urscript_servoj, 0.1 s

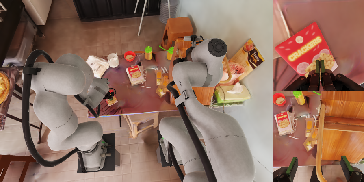R joints -4 -64 -7 -160 -2 125 -6, 344 -325 410, 49 1 -87, 1 -100 0, 85. L joints 8 12 -25 -157 -68 167 54, 350 160 16, 3 -32 -95, -3 -95 32, 0. Camera -182 -32 1103, 47 -1 -88, -7 -100 -2
servoj([-0.0615, -1.1174, -0.1291, -2.7988, -0.0412, 2.1894, -0.1039]) # right
rq_move(0) # right
servoj([0.1471, 0.2017, -0.4385, -2.7471, -1.1838, 2.9069, 0.9368]) # left
rq_move(255) # left

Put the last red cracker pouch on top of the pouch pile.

servoj([0.2471, 0.2242, -0.3532, -2.7633, -1.1146, 2.8473, 1.0345]) # left
